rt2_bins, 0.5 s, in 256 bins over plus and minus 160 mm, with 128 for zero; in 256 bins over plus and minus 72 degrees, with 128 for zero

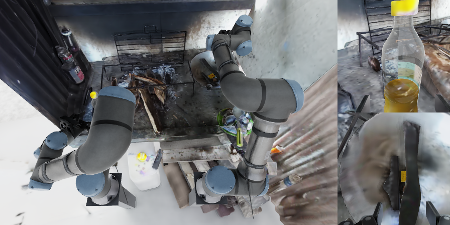R 742 -404 221, 19 12 -98, 55 -84 1, 62. L 365 374 157, 86 -40 -31, -43 -90 -6, 87. Camera -157 -43 1016, 53 -2 -85, -1 -100 1

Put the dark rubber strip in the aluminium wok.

1 128 128 128 128 128 128 75 128 128 128 128 128 128 1
